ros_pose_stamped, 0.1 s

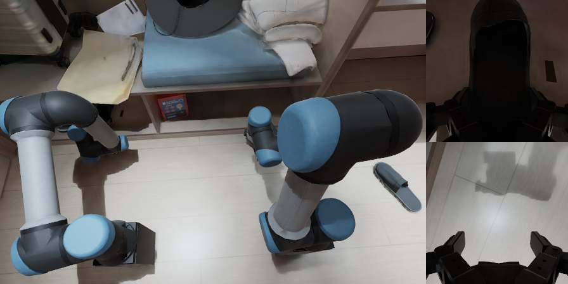R 339 -198 212, 3 -7 -100, -93 -37 0, 85. L 673 582 35, 70 0 -71, 0 -100 0, 75. Camera -108 -2 1175, 46 -2 -89, -6 -100 -1
right_pose: {position: {x: 0.3389, y: -0.1980, z: 0.2124}, orientation: {x: 0.828, y: -0.559, z: 0.034, w: 0.022}}
right_gripper: {position: 0.0848}
left_pose: {position: {x: 0.6727, y: 0.5817, z: 0.0346}, orientation: {x: 0.925, y: -0.002, z: 0.379, w: 0.000}}
left_gripper: {position: 0.0748}

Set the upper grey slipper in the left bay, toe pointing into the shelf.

right_pose: {position: {x: 0.3387, y: -0.1980, z: 0.2122}, orientation: {x: 0.828, y: -0.559, z: 0.034, w: 0.022}}
right_gripper: {position: 0.0850}
left_pose: {position: {x: 0.6769, y: 0.5812, z: 0.0240}, orientation: {x: 0.925, y: -0.002, z: 0.380, w: 0.000}}
left_gripper: {position: 0.0399}
